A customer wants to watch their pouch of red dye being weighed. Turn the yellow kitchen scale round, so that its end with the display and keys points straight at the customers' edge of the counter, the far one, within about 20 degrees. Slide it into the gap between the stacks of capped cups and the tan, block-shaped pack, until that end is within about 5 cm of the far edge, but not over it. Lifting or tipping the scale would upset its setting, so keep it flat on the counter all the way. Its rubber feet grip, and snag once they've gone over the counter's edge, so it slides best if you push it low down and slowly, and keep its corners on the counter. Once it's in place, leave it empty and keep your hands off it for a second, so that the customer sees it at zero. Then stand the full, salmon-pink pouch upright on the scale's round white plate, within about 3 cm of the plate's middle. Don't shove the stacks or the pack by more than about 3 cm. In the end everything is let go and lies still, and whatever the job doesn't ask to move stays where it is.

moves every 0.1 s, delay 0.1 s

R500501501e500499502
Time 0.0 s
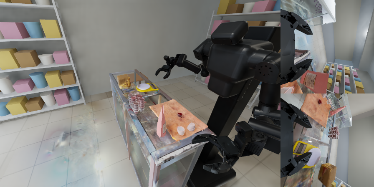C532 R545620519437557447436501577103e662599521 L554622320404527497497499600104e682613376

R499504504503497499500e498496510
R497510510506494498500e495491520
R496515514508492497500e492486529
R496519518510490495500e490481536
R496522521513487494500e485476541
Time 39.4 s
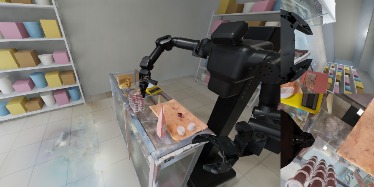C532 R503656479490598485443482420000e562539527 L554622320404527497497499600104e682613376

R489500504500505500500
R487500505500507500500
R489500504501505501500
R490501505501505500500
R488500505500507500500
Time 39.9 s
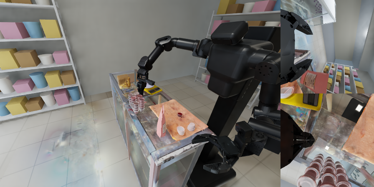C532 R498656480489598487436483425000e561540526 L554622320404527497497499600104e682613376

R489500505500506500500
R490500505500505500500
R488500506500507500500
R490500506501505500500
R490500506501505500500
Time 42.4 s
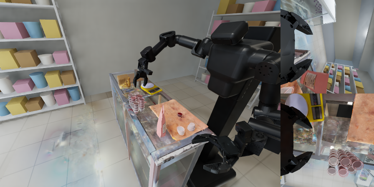C532 R497635492485598490417482447103e571532540 L554622320404527497497499600104e682613376

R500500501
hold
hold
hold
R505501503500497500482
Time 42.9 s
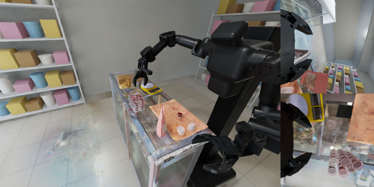C532 R497635492486598491417483447104e571532540 L554622320404527497497499600104e682613376

R510501506500493500482
R514501508500492500485
R513500508500492500494
R510500505500494500500
R509499505500494500483
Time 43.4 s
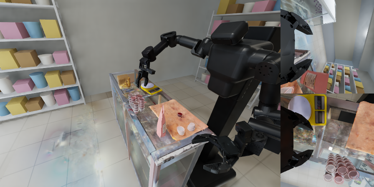C532 R502635496486598489425483437085e575533544 L554622320404527497497499600104e682613376

R512500505499492500483
R512500507499492500486
R513500508500492500495
R509500505500494500500
R509500504500494500482
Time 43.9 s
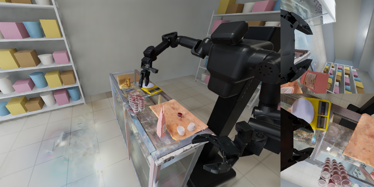C532 R507635499488598487433483427069e579535548 L554622320404527497497499600104e682613376

R511500506500492500482
R513500507500492499487
R512500508500492500495
R507499507500494500500
R508500506499495500482
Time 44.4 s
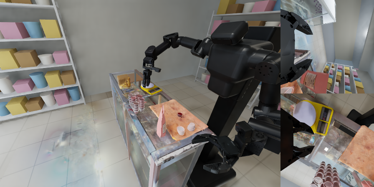C532 R513636502490599486444483419052e583536551 L554622320404527497497499600104e682613376

R510500507500493500482
R512500508500492500487
R511500508500492500495
R507500506499495500500
R508500506499494500482
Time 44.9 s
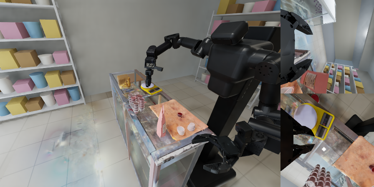C532 R519636505493599485456483412035e586538553 L554622320404527497497499600104e682613376

R510500507500492501482
R511500508500492501487
R511499506499492500495
R508499504499495500500
R507499506500495500482
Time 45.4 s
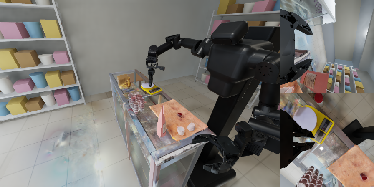C532 R525636509495599484468483407018e590540555 L554622320404527497497499600104e682613376

R510499507500492500482
R510499507500492501490
R509499507500493501500
R507498504499494500500
R507498504499494500500
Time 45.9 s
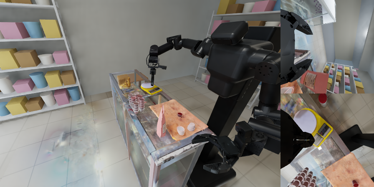C532 R530637513497599484481483403000e593541557 L554622320404527497497499600104e682613376

R509500507500493501500
R511500507500492501500
R511500505499491500500
R507499503499494500500
R507499506500495500500
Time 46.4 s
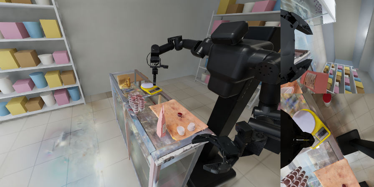C532 R536637516499599483494483402000e595543558 L554622320404527497497499600104e682613376

R509500507500493501500
R511500506499492501500
R511500505499491500500
R507499504500494500500
R507499504500494500500
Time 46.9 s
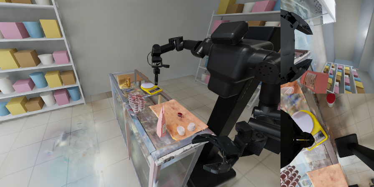C532 R541638520502599483507483402000e598545559 L554622320404527497497499600104e682613376

R510500505500492500500
R512500505499492500500
R511499505499492501500
R508499504499494501500
R507499503499494501500
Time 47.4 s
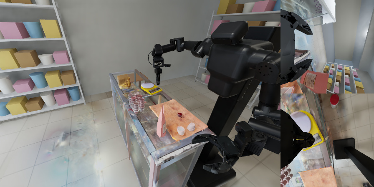C532 R547639523504599483520483404000e601547560 L554622320404527497497499600104e682613376

R510500505500492500500
R511499505500491500500
R511499505499491501500
R507499503499494501500
R507499502499495500500e506496502
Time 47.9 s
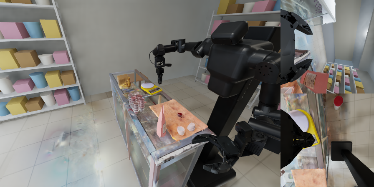C532 R553639527506598484534483408000e605550561 L554622320404527497497499600104e682613376

R507499504500494500500e506493503
R511501506501493500500
R511501505500493500500
R509500502499494500500
R506499501499495500500e506493502
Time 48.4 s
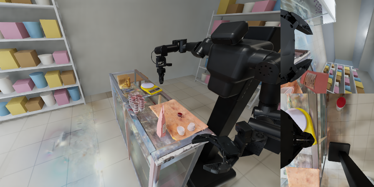C532 R557640529508599485543483411000e608550562 L554622320404527497497499600104e682613376

R506500502500497500500e504491502
R507502504501497500500
R506501504501496500500
R505500502500496500500
R505500501500497500500
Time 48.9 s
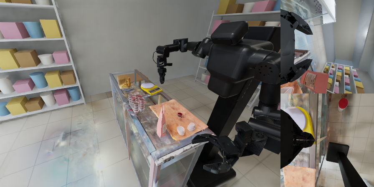C532 R559640531508599485549483415000e611548563 L554622320404527497497499600104e682613376

R505500501500498500500e503490502
R505500502500497500500e502488502
R506501504500497499500
R506501502500497499500
R504501502
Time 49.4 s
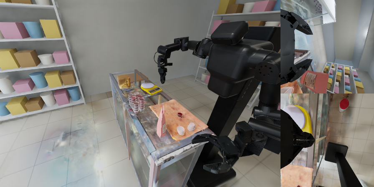C532 R561640532509599486553483417000e613545564 L554622320404527497497499600104e682613376

R504500501500497500500
R504500502500497500500e503491501
R504500501500497500500e502490501
R506501503
R505501501500498500500
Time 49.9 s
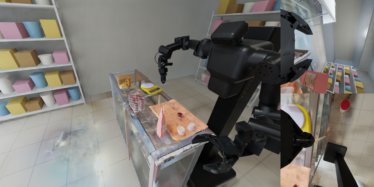C532 R563640533510599486557483419000e614543564 L554622320404527497497499600104e682613376

hold
hold
hold
hold
R501504502505498504500
R503508504511497508500
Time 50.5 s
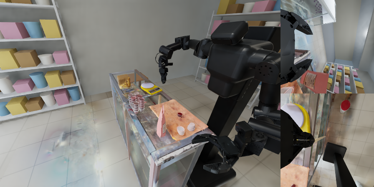C532 R563641534507599490559488420000e615543564 L554622320404527497497499600104e682613376

R504511500507498505500
R501513497503499502500
R499515498e492494499
R499515499501499501500e491492499
R501515502503499500500
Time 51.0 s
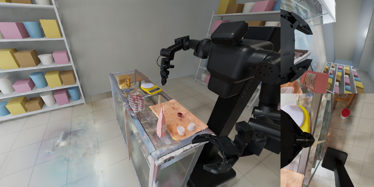C532 R564646533501600497561497421000e615543564 L554622320404527497497499600104e682613376

R502513501
R499514499501500500500
R499515499
R500514499
R497510497
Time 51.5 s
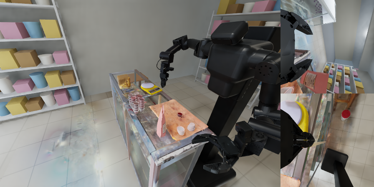C532 R563654532500600499562499421000e610543563 L554622320404527497497499600104e682613376

R494507495
R491505493501501500500
R490503492
R490502491500504500500
R491502490500506500500
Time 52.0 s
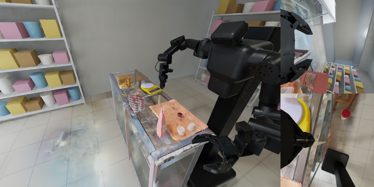C532 R559656529500600500560500420000e605543562 L554622320404527497497499600104e682613376

R490501490500506501500
R489501489500506501500
R489501490500507501500
R489501490500507500500
R489501491500507500500
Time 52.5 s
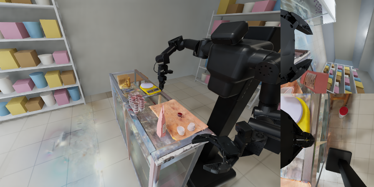C532 R556656524501600500550499413000e599544559 L554622320404527497497499600104e682613376

R489501491500507501500
R489500491500507501500
R490500491500506500500
R489501492501506500500
R488501492501507501500
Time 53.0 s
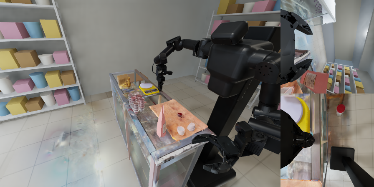C532 R551656518501600500538499407000e593544557 L554622320404527497497499600104e682613376

R488501492500507501500
R488501493500507500500
R488501493501507500500
R487501493501507501500
R488501493500506500500
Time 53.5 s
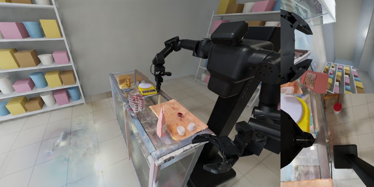C532 R546656514500600500527500404000e589544554 L554622320404527497497499600104e682613376

R488500494500506500500
R487500494500507501500
R487501494501507501500
R487501495501507500500
R486501495500507500500
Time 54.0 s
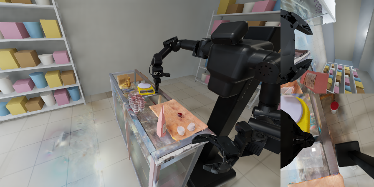C532 R541656510500600500515500401000e585545552 L554622320404527497497499600104e682613376

R486500496500507501500
R486500496501507501500
R486501496501507500500
R485501496500507500500
R485501497500507501500
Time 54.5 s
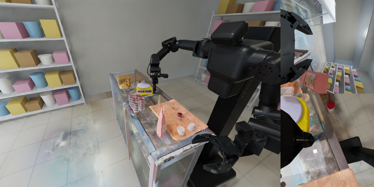C532 R535656506501600499503499400000e581545549 L554622320404527497497499600104e682613376

R485500497501507501500
R485500497501507500500
R485500497500507500500
R484500498500507501500
R484500498501507501500
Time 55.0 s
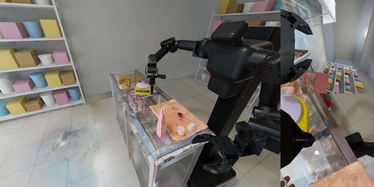C532 R528657504501600499490499400000e577546546 L554622320404527497497499600104e682613376

R485500498501507501500
R485500498501507501500
R485500499500507500500
R484500499500507500500
R483500500501507501500
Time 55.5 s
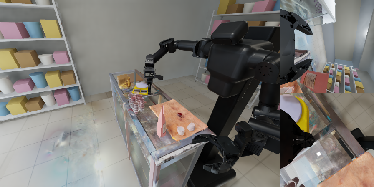C532 R522657502501600499478499402000e574547543 L554622320404527497497499600104e682613376

R484500500501507501500
R484500500500507501500
R484500501500507501500
R484500501501507500500
R484500502501507500500
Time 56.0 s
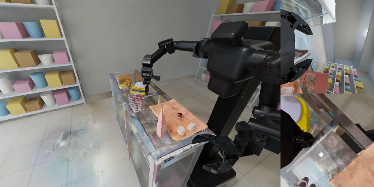C532 R515657502501600499466499406000e571548539 L554622320404527497497499600104e682613376

R484500502501507501500
R485500502501508501500
R485500502500508500500
R484500503500507500500
R485500504501507501500
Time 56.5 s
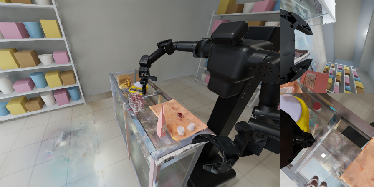C532 R508656502501600499454499411000e568549536 L554622320404527497497499600104e682613376

R486500504501507501500
R496494502501504500500
R506488501
R512472507499500500540
R513458514499500500540
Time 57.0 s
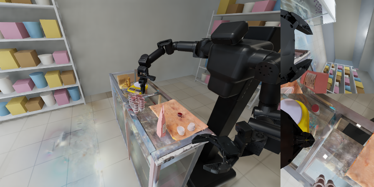C532 R507653503501600501448501414004e569548537 L554622320404527497497499600104e682613376

R513452524499500501540
R515453528499500502540
R508472519499500501540
R501490504499500501540
R499498498500500500539
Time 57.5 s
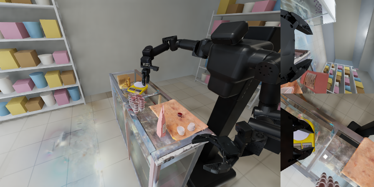C532 R513635513500600500448500415076e580542549 L554622320404527497497499600104e682613376

R499499499500500500526
R499499500500500500514
R499499500500500501505
hold
hold
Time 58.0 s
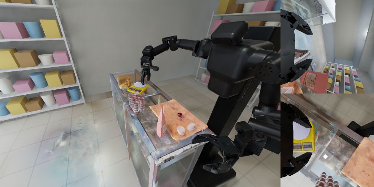C532 R513635513500600500448500415103e580542549 L554622320404527497497499600104e682613376

hold
hold
R498500506501502501500
R496500512502503502500
R495500514503504502500
R495500513502504502500
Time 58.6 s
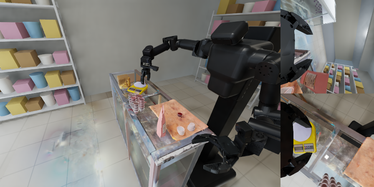C532 R512635516498600502445501416103e581542549 L554622320404527497497499600104e682613376

R496501513502504502500
R496501515503504502500
R496500514503504502500
R496500513502504502500
R496500514502504502500
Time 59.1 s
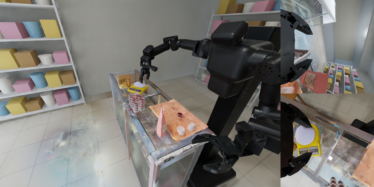C532 R509635524494600507439502421103e583542551 L554622320404527497497499600104e682613376

R496501515503504502500
R495501515503504502500
R496501514503504502500
R496501515503504502500
R497501514502504502500
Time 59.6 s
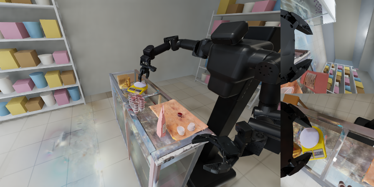C532 R507635530491599512434503425103e584542552 L554622320404527497497499600104e682613376

R496501514502504502500
R496501515503504502500
R496502516503505502500
R497503516503505502500
R497503516503504502500
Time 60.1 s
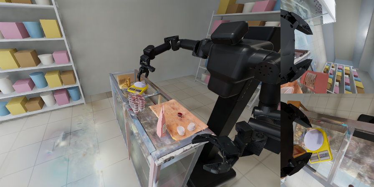C532 R504635537488598517428503430103e585542552 L554622320404527497497499600104e682613376

R497503516503504501500
R497503516503505501500
R497504515503504502500
R498505514503504502500
R498506515502504501500
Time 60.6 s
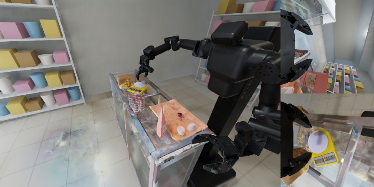C532 R501636544485596523423503436103e585543553 L554622320404527497497499600104e682613376

R498507515502504501500
R497507516503504502500
R497507514503504502500
R498506514503504501500
R499504510502502500500
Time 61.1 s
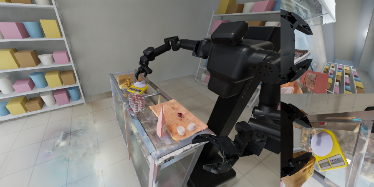C532 R499638551484595527419503442103e585543552 L554622320404527497497499600104e682613376

R498505511502502501500
R497506513503504502500
R498507515503504501500
R497507514503504501500
R497507515503504501500
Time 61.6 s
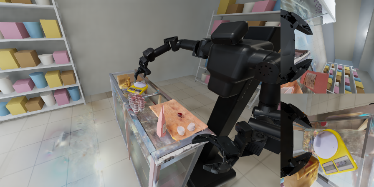C532 R497640557482593532415502447103e584544552 L554622320404527497497499600104e682613376

R498507514503503501500
R498506514503504502500
R499506511502503501500
R499506510502502500500
R498505510502503501500
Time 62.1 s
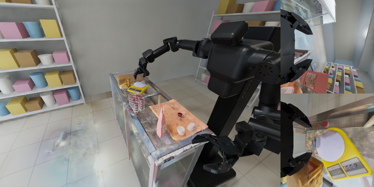C532 R495642563482591537412502452103e583545550 L554622320404527497497499600104e682613376

R499505509502503501500
R500505509
R499504508501502500500
R500504507502502501500
R500504506
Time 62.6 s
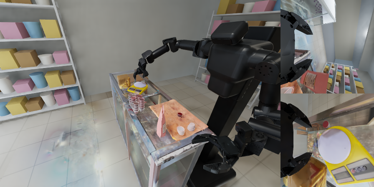C532 R493643567481590540410500456103e581546549 L554622320404527497497499600104e682613376

R501505505501501500500
R500504506
R500503505501502500500
R500503505
R500503505501501500500
